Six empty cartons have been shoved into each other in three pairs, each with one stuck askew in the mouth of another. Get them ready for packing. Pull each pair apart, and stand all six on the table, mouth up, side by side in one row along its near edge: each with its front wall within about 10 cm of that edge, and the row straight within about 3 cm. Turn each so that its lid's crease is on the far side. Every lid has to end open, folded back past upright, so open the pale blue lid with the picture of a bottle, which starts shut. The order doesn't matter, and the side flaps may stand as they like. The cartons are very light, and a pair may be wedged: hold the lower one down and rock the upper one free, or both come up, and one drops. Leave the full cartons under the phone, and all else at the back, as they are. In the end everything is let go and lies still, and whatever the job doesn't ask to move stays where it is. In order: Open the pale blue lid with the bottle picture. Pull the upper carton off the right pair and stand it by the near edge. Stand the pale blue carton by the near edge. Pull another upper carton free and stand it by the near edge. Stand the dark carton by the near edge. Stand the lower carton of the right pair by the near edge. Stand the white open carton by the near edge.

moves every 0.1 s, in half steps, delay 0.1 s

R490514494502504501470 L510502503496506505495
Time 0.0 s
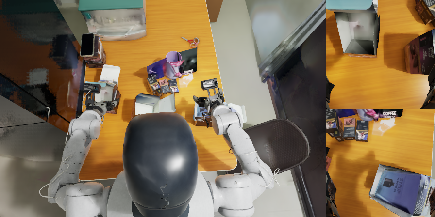C568 R550733367483556581598498522121e602745268 L430733360506560579600498493121e392741257

R479528488504510501471 L520504507492512506494
R467542480503510503460e507500480 L534504513488520511485e465456544
R466548479503508503462e508498481 L542506515486526514488e459442557
R468552478501508498460 L543506521486528520481
R464556477502510501460 L548508520483528520487
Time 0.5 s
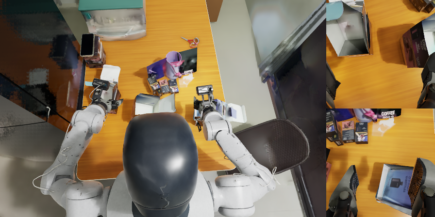C568 R545740364490552585599499512060e602746263 L438735362513569571597506477103e388734266

R460558479503510503460 L553506521483528517480e499452575
R460566476502508501468 L554506523484530515486e490434573
R461570478502508501477e441544452 L546508523484528518479
R460572479500510503490e429548442 L546508523484526518486
R469554481496506505500 L531504516491518511492e499446544
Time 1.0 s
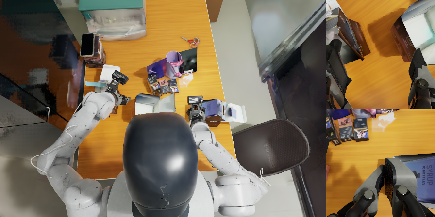C568 R537753360499547588600498502000e594753256 L451738367518581555586514451073e388722283

R472552484499506502500 L531506516490518512487e508452543
R476556488503510500500e440524447 L536512520486522517488
R476554485e437524444 L534506516489516509493
R479556485499508504500 L531508516489516509500e522460539
R481560492504512501500 L537514518484524515500e531446550
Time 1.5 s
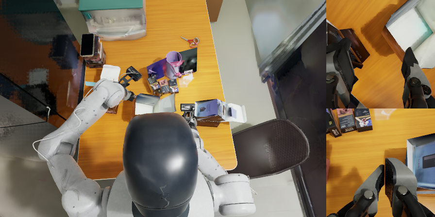C568 R531765357504546589600499496000e580759245 L459741370518588543574516435057e393712295

R479556488497506500500e447508457 L528508516491518511500
R488554492500508500500e436508451 L524506515491516511500
R498566496504516501500 L530514515484524515500e540454539
R498558493499512502500 L525508511491516511500e527452530
R506552502500510500500e447500473 L515506513491516511500
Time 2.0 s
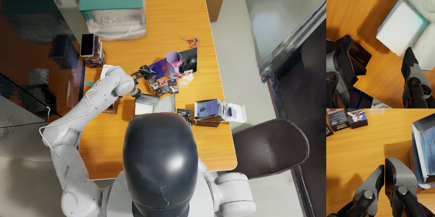C568 R529777357512542590599499487000e569761237 L466744373516594529559515421057e400702304

R520556514506516500500e434500473 L517512511484524515500
R516554500500514500500 L518508507489514509500
R516548503500510500500 L512506508490516512500
R521550510504512501500e454498492 L510512506484524515500e546448523
R518542507501510498500e451496490 L509506508492514512500
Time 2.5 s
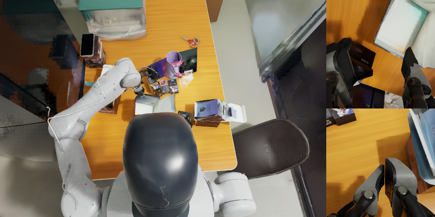C568 R533789359522538590597499477000e559761233 L471746375509598515541510409057e410693310

R507542501499506502500 L504504508494512510500
R506538502 L506510502488518511500
R507538501498504499500 L507508504490518512500
R503518503e473496498 L505510507487520515500e561458512
R499506502e472496492 L506514505484524518500
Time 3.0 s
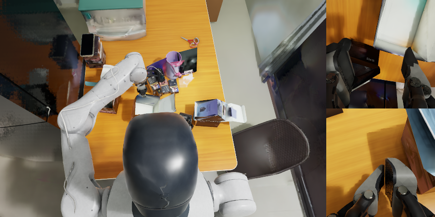C568 R535798360526537589596499473000e552760232 L473749375501600504525504403057e420686314

R500504497 L502506507492514512500
R500504497 L500506506496508507500
L497510503495508506500e533484502
L502512501494508508500e538484501
L498510506496508507500
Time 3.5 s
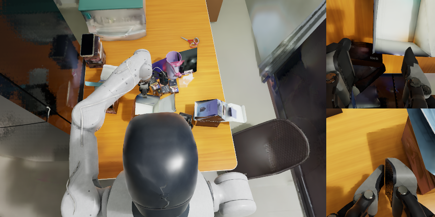C568 R535799360527537589596499472000e549760232 L474752376494600496512497401057e433680315

L499512504496508507500
Re490496494 L502514501495508506500
Re490496494 L503510500497504503500
hold
hold
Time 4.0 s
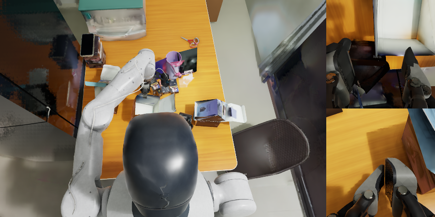C568 R535799360526537589596499472000e548760231 L474754376489599494506494400057e439681316

hold
R519504506500498500500 L497520497
R536508513 L497540497
R534490513500498500500 L491560495497500500495
R515470510 L491568495497498500495
R494456508 L492568494499498502491e510518501
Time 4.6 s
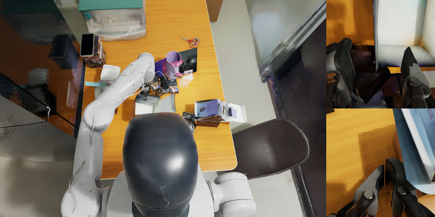C568 R540800361525539589596499473000e550760232 L473760376489599494506495400056e439684316

R479454503500498500500 L494568492499500502493e511516499
R474450499496490502500 L487554497500502503488
R479446497492482504500 L491548495499500502491
R487440494490478502500 L498526496500500500477
R489434491486476501500 L500508497500500500481
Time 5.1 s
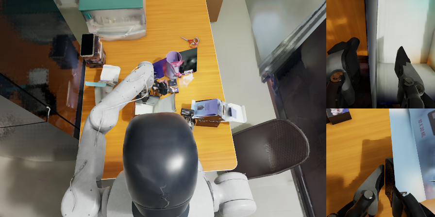C568 R535788361516544588598500482000e554760231 L471776375489599494507494400036e441689316

R493430489484474500500 L501498498500500500469
R499424492486474501500 L499498502500500500477
R508424491484476500500 L499498502500500500490
R511424491483476499500
R518420491481478497500e531508571
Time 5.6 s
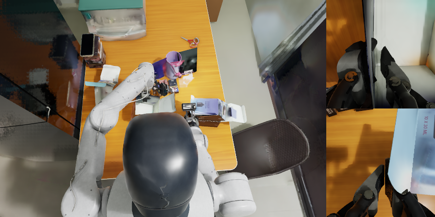C568 R533774356495560579600500507000e563761237 L472776375489599494506494400003e441689316

R526418491478482495500e524506592
R520442501491492495500 Le508490499
R524444502490492497500 L497490500e504482501
R534446487475486495500 L497478500
R555452494483488483500e748342637 L500482500
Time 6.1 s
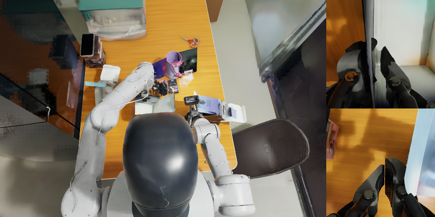C568 R533761353482572567598506520000e579757255 L471775375488599493506494400003e441688316

R582452491480492478500e685324597 L496480502
R580444495480488480500 L497476500
R575442501485488484500 L497480503
R570450501489492488500e554404504 L499492502
R550466503492496494500
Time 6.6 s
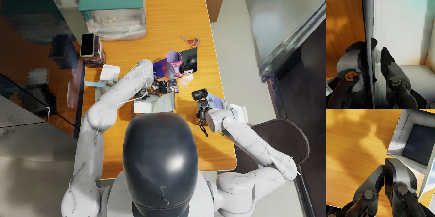C568 R547750348483586548595501532000e617724275 L471771375488599494506495400003e440685316

R544476504497498495500
R535482499495496496500e523456485
R534484497495496496500e522452487
R530486502498498496500
R521490503497498497500
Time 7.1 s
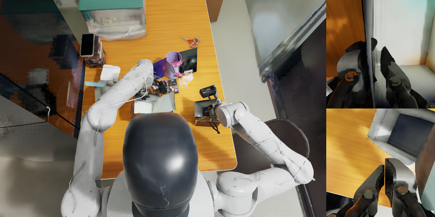C568 R556745347484590542594500535000e623712272 L471771375488599494506494400003e440684316

R517492501 Le508490499
R516492500e513464490 Le508490499
R516494500498498499500e513460490
R520494501
R516492503500500497500
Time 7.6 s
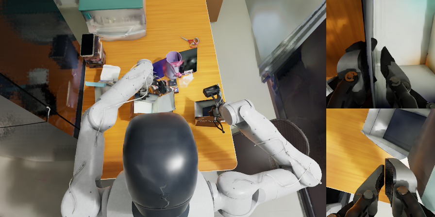C568 R560744347484591539593500537000e625706270 L471770375489599494507495400003e440683316

R511496499497498497500
R506496500
Re504484498
Re504486498
R502496504
